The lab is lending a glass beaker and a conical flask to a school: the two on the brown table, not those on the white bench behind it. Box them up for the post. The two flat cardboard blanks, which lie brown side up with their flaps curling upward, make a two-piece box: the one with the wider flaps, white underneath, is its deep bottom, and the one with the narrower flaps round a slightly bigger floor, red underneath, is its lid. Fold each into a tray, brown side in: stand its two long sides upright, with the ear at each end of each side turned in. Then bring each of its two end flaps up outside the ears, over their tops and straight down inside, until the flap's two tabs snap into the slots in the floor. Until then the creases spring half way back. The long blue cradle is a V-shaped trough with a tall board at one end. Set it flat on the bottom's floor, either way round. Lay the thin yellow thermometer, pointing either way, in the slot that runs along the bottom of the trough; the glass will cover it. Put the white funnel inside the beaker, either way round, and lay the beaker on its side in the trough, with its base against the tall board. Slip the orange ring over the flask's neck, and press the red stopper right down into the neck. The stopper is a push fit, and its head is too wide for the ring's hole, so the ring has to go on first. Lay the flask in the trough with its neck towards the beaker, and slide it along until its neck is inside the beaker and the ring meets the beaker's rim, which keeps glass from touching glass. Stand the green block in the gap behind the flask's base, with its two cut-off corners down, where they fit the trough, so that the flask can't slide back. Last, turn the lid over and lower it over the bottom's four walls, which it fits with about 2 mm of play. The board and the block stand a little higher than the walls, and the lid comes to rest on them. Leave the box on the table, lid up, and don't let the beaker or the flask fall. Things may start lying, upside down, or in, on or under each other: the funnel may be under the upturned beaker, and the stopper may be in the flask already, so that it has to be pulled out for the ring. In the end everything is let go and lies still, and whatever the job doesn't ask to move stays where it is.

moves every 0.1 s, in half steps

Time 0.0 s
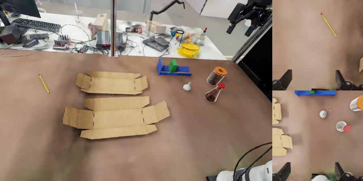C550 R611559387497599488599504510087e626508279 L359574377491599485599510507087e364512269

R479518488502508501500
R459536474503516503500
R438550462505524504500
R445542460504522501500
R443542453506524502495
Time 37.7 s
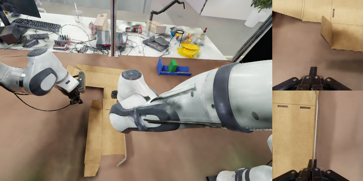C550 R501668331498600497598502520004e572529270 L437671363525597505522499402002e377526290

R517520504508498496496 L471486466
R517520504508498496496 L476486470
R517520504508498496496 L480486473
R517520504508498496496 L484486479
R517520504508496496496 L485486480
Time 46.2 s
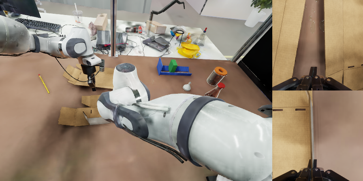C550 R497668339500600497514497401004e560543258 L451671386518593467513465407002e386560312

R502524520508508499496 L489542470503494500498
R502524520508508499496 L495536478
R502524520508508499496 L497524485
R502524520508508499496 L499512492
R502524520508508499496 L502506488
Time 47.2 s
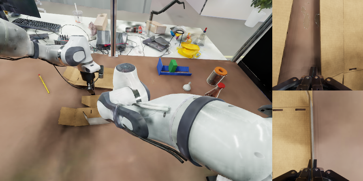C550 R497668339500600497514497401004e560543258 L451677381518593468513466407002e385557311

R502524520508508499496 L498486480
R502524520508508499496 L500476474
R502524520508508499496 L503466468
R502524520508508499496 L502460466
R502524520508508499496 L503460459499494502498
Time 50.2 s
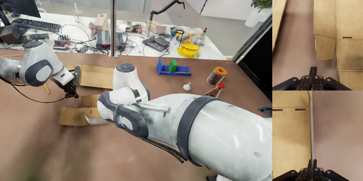C550 R497668339500600497514497401004e560543258 L429670371525597503516499401002e371528294

R502524520508508499496 L495492496
R502524520508508499496 L498492499
R502524520508508499496 L498494499
R502524520508508499496 L498496499
R502524520508508499496
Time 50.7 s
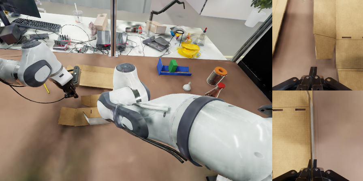C550 R497668339500600497514497401004e560543258 L429669371526597505517500401002e371528293

R502524520508508499496
R502524520508508499496
R502524520508508499496
R502524520508508499496
R502524520508508499496 L503506503486500499498
R502524520508508499496 L505512504471500497498
R502524520508508499496 L506516508457502496498
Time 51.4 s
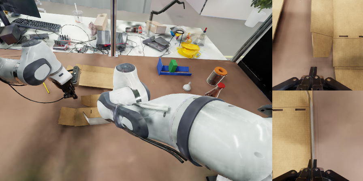C550 R497668339500600497514497401004e560543258 L428669369525597498517494402002e370528294

R502524520508508499496 L510520519451502493498
R502524520508508499496 L515526526450502492498
R502524520508508499496 L518534528448500491498
R502524520508508499496 L521536528447500492498
R502524520508508499496 L521538528445500491498
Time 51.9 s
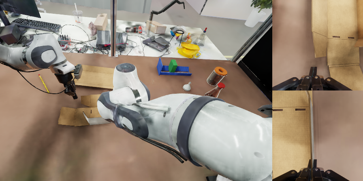C550 R497668339500600497514497401004e560543258 L429670369528591470515465408002e368537302

R502524520508508499496 L530534530458498494498
R502524520508508499496 L540532530470498496498
R502524520508508499496 L552526528482496500498
R502524520508508499496 L563518521487496503498
R502524520508508499496 L550512515491496505498
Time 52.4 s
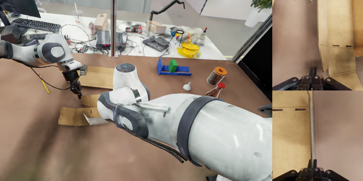C550 R497668339500600497514497401004e560543258 L436672372531585458512453413002e369549309

R502524520508508499496 L529510511492498504498
R502524520508508499496 L510500500493496505498
R502524520508508499496 L500492490493496505498
R502524520508508499496 L501480477493496505498
R502524520508508499496 L503470468493496505498
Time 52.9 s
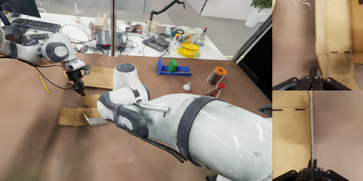C550 R497668339500600497514497401004e560543258 L440670372532585458512452413002e371549310

R502524520508508499496 L509464461492496506498
R502524520508508499496 L515462460494496508498
R502524520508508499496 L523466462494496508498
R502524520508508499496 L531468466494498508498
R502524520508508499496 L520480473494498508498
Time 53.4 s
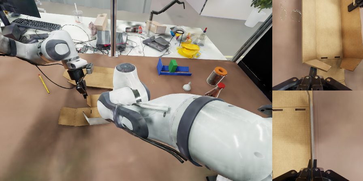C550 R497668339500600497514497401004e560543258 L445664368532584457512452413002e372544307

R502524520508508499496 L509490479494496508498
R502524520508508499496 L486498489509496508498
R502524520508508499496 L470502496524494509498
R502524520508508499496 L456504500538494511498
R502524520508508499496 L444502498547496513498
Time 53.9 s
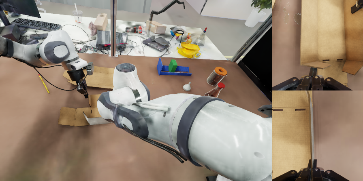C550 R497668339500600497514497401004e560543258 L446664369533589468515462409002e372539303

R502524520508508499496 L438500493547500513498
R502524520508508499496 L438498490543500514498
R502524520508508499496 L442500491537502512498
R502524520508508499496 L454500493525502510498
R502524520508508499496 L458502494521502509498
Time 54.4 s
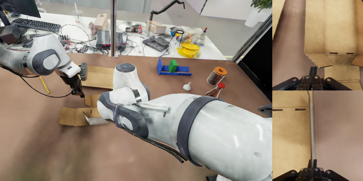C550 R497668339500600497514497401004e560543258 L439663368530595490517484403002e371529294

R502524520508508499496 L462502499521502509498
R502524520508508499496 L463504503524502509498
R502524520508508499496 L463504503526500509498
R502524520508508499496 L467502502519500508498
R502524520508508499496 L474500500512502507498
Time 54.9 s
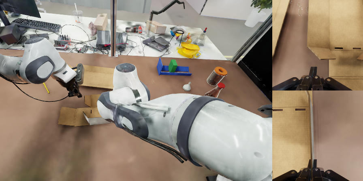C550 R497668339500600497514497401004e560543258 L435664369528596502518497402002e371526291

R502524520508508499496 L482498500508502506498
R502524520508508499496 L486498504505502507498
R502524520508508499496 L489500504503502505498
R502524520508508499496 L489502504
R502524520508508499496 L492504504
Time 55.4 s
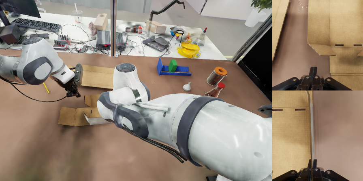C550 R497668339500600497514497401004e560543258 L434663369526596504516500401002e371525290

R502524520508508499496 L496502502
R502524520508508499496
R502524520508508499496
R502524520508508499496
R502524520508508499496
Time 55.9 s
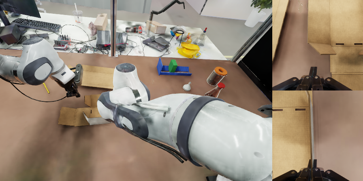C550 R497668339500600497514497401004e560543258 L433664369525597504516500401002e372525290

R502524520508508499496
R502524520508508499496
R502524520508508499496
R502524520508508499496 L480500496487500497514
R502524520508508499496 L461498491475500495514
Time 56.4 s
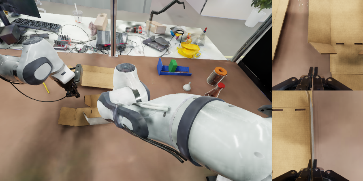C550 R497668339500600497514497401004e560543258 L432664368525597503517498401009e371525290

R502524520508508499496 L441496487465500492526
R502524520508508499496 L438492490461502488518
R502524520508508499496 L434494492471504489529
R502524520508508499496 L434498492482506488523
R502524520508508499496 L451502493489506488514
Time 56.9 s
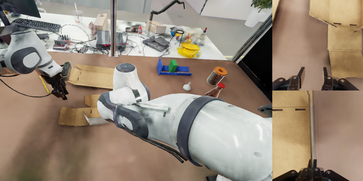C550 R497668339500600497514497401004e560543258 L416664367525596488519483403043e364525290

R502524520508508499496 L449506486492506488520
R502524520508508499496 L443508481493506489514
R502524520508508499496 L450506479495506491511
R502524520508508499496 L475518477504512485509
R502524520508508499496 L505530475512518482507
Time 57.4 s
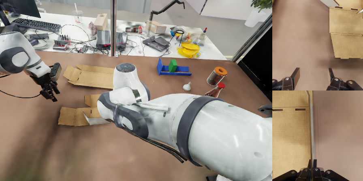C550 R497668339500600497514497401004e560543258 L404667365527595487516482403063e359525290

R502524520508508499496 L526542475521522478514
R502524520508508499496 L534552474525524476509
R502524520508508499496 L536558478526526475514
R502524520508508499496 L534562481526526475507
R502524520508508499496 L526546490519518480506
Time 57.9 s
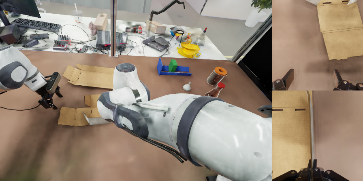C550 R497668339500600497514497401004e560543258 L407675360534594497501496400081e355527291

R502524520508508499496 L523528498511510483500
R502524520508508499496 L519512505506506487500
R502524520508508499496 L518500510503504490500
R502524520508508499496 L527496512502502491500
R502524520508508499496 L535494514502502491500
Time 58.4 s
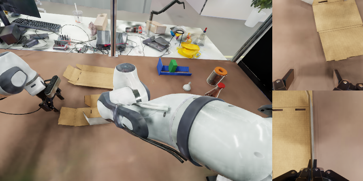C550 R497668339500600497514497401004e560543258 L409678359537593498498499400081e352529293

R502524520508508499496 L543494514504502493500
R502524520508508499496 L544494516502502494500
R502524520508508499496 L541484516
R502524520508508499496 L538472516500500500500
R502524520508508499496 L536458517
